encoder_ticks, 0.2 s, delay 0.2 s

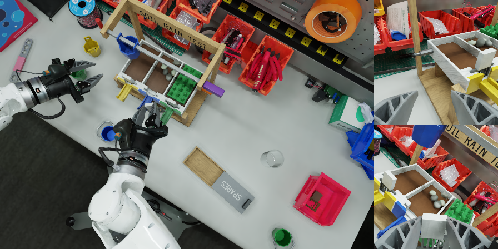R joints 24 -67 -22 -104 109 22 -48, 593 65 209, 86 29 -43, 48 -76 45, 26. L joints -7 -16 16 -89 -86 13 -14, 627 285 143, 79 -44 -43, -49 -87 0, 37. Camera 488 -102 921, 16 8 -98, 47 -88 0
2324,1290,1793,865,3286,2298,1498,26,1972,1865,2228,1031,1071,2199,1891,37

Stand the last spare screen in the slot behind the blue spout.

2191,1121,1876,1023,3366,2101,1255,12,1972,1865,2228,1031,1071,2199,1891,37
